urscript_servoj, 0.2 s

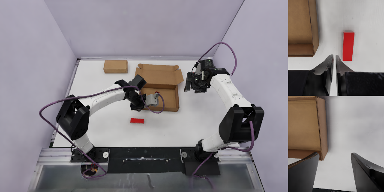R joints 0 91 75 -49 -5 6, 349 -279 155, 42 9 -90, -8 -99 -14, 59. L joints -43 101 75 -47 22 47, 246 31 100, -5 -45 -89, -100 6 3, 7. Camera -108 13 853, 51 -1 -86, 0 -100 1
servoj([0.0004, 1.5884, 1.3102, -0.8501, -0.0944, 0.1089]) # right
rq_move(88) # right
servoj([-0.7498, 1.7663, 1.3098, -0.8140, 0.3872, 0.8266]) # left
rq_move(235) # left

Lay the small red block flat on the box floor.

rq_move(86) # right
servoj([-0.7649, 1.6475, 1.1063, -0.6141, 0.3899, 0.7939]) # left
rq_move(119) # left
